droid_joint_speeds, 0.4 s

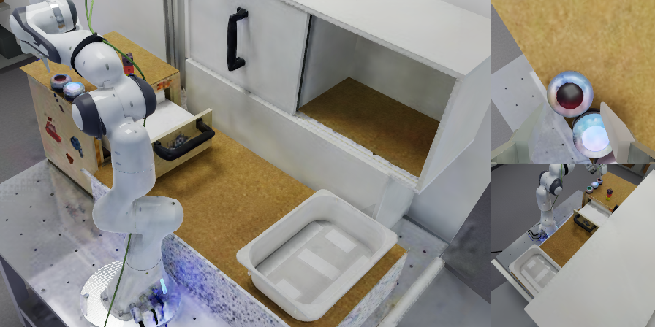R joints 43 4 34 -87 -5 99 63, 587 -153 315, 15 -9 -98, -49 -87 0, 65. Camera -920 620 1294, 49 -58 -65, -73 -68 5

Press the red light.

[0.00, -0.01, 0.00, -0.09, 0.01, 0.08, 0.00, 0.55]
